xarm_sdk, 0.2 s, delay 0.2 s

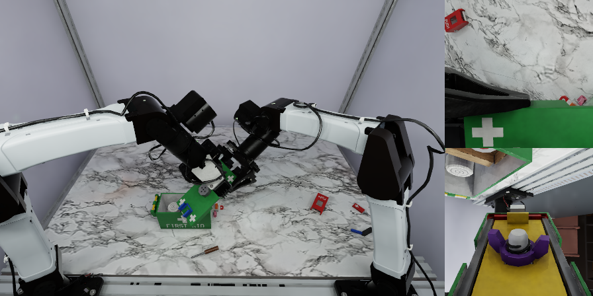R 219 -2 204, -47 70 -54, -82 -58 -3, 84. L 204 5 224, 10 -55 -83, -47 70 -53, 20. Camera -175 -1 643, 76 0 -65, 1 -100 1
right.set_servo_cartesian([219.2, -2.5, 203.5, -176.5, 57.4, -51.7])
right.set_gripper_position(751)
left.set_servo_cartesian([203.9, 5.4, 224.0, -147.3, -10.9, -153.0])
left.set_gripper_position(176)

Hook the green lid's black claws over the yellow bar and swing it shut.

right.set_servo_cartesian([219.1, -2.4, 203.7, -176.5, 57.5, -51.7])
right.set_gripper_position(378)
left.set_servo_cartesian([204.1, 5.6, 223.8, -147.4, -10.8, -152.9])
left.set_gripper_position(0)
